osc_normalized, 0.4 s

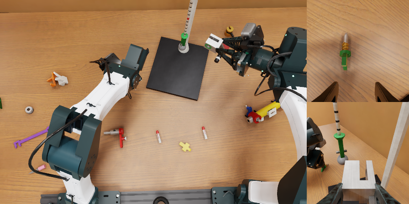R 411 -165 287, 54 80 -24, 83 -56 1, 35. L 406 143 75, 38 22 -90, 61 -79 6, 40. Camera 34 43 928, 32 -1 -95, -3 -100 0

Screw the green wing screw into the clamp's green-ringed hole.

[0.000, 0.000, 0.000, 0.000, 0.000, 0.000, 1.00, 0.012, 0.012, -0.052, 0.001, 0.006, 0.001, 0.14]
